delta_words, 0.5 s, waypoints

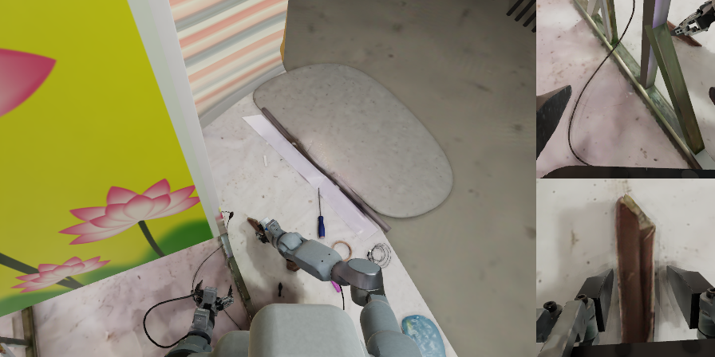R -4 1535 538, -38 79 48, 78 0 63, 45. L -158 1325 264, 10 60 80, 99 2 -15, 101. Camera 1549, 2 89 46, 100 -2 0

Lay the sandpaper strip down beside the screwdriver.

R down 8 away 1 tipaway 0 open 1
